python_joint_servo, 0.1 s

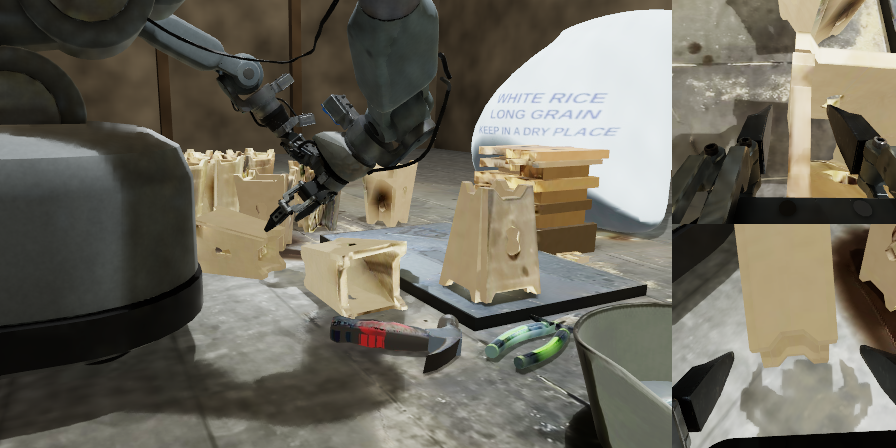R joints -26 68 -54 68 4 12 -57, 225 83 93, -45 57 -68, 78 62 0, 97. L joints 75 -37 -21 -81 -52 28 7, 445 465 134, 58 -9 -81, -5 -100 7, 43. Camera -80 -835 298, 40 89 -21, 91 -41 0
right.servo_j([-0.461, 1.191, -0.944, 1.183, 0.067, 0.204, -0.996])
right.gripper.move(0.097)
left.servo_j([1.316, -0.652, -0.369, -1.413, -0.908, 0.488, 0.120])
left.gripper.move(0.043)

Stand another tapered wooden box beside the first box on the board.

left.servo_j([1.301, -0.654, -0.353, -1.399, -0.907, 0.484, 0.120])
left.gripper.move(0.000)
